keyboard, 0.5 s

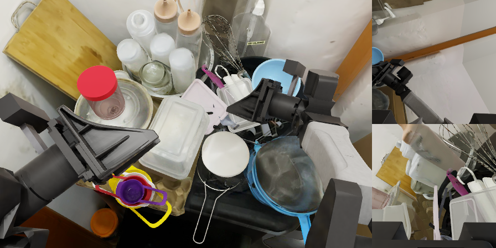R 109 582 380, -81 25 53, 52 72 46, 23. L -52 334 170, 78 -17 60, 5 -94 -33, 34. Camera 729, -1 86 51, 100 1 0

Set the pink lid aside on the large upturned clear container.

R> a8 f2 w5 x1 L> x1
